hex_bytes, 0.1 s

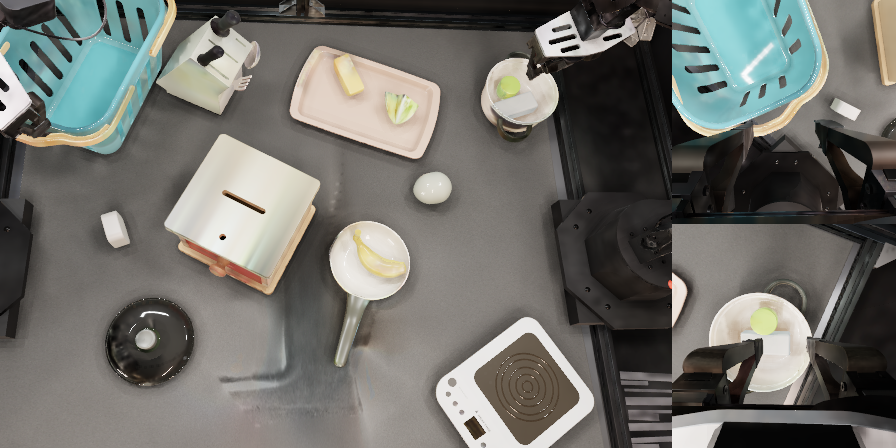R 387 696 482, -10 99 14, 93 5 36, 39. L -302 593 314, 11 99 13, 74 1 -67, 52. Camera 781, 9 95 30, 100 -10 0

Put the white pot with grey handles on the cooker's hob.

7ED83180281D7F77FA3D6800800800800800800000
